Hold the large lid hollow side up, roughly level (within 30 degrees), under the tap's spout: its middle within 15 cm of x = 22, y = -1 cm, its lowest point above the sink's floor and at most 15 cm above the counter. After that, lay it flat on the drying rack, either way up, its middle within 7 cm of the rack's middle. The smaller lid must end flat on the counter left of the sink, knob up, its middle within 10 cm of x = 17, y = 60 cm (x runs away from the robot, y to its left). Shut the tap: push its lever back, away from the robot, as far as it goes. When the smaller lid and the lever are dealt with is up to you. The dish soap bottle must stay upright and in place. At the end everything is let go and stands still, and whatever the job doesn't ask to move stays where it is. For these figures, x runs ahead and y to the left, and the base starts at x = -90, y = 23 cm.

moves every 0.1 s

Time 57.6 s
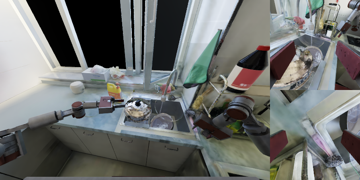C536 R609652329502597525426484565084e661625272 L475612365597516521523484404062e337601299 E500536

L494492491499505501500
L496493493499504501500
L496494495499503500500e501505498
L496495495499503500500e502510496
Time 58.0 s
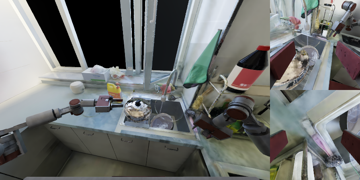C536 R609652329502597525426484565084e661625272 L474609363597516515518483403062e336600298 E500536

L498497498
hold
hold
hold
R498500501501501501500
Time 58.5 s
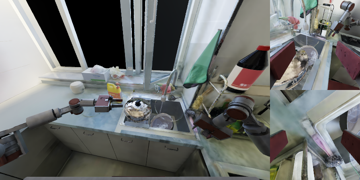C536 R609652329502597525426484566084e661626272 L473608362598517514516483403062e337602298 E500536

R497499501501503502500
R494498501502506503460
R492497503503508505460
R490496504504511507460
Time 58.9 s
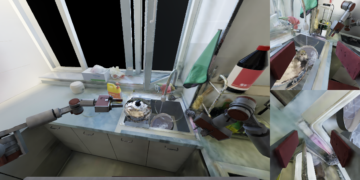C536 R606651330499596529435478573042e660627272 L473608362598517514516483403062e337602298 E500536

R488495503505513507460
R492497502503508505465
R492497503503507505482
R488495504504511507500
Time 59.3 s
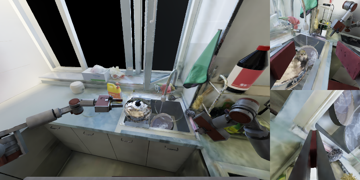C536 R602649332495594535450468580000e657630271 L473608362598517514516483403062e337602298 E500536

R491497502503509505500
R491497502504509505500
R489495504505512507500
R491497503503508506500
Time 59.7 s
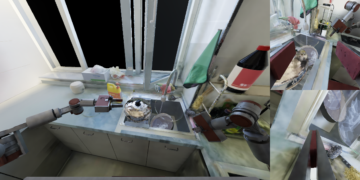C536 R598647333493591541465459584000e653633269 L473608362598517514516483403062e337601298 E500536

R491497503503508505500
R489495504505512507500
R491495502504509505500e482498474
R490496501502509506500
